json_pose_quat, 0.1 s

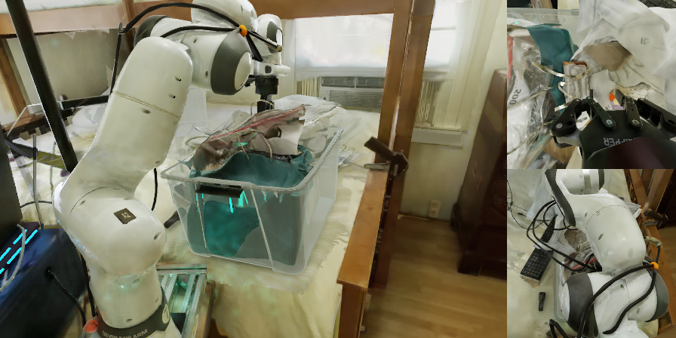R 583 -256 290, -30 7 -95, 93 -22 -30, 52. Camera -411 -270 657, 89 6 -46, 3 -100 -6
{"arm": {"position": [0.583, -0.256, 0.290], "rotation": [0.119, -0.774, -0.615, 0.096], "gripper": 0.052}}

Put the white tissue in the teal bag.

{"arm": {"position": [0.579, -0.254, 0.291], "rotation": [0.118, -0.775, -0.614, 0.094]}}
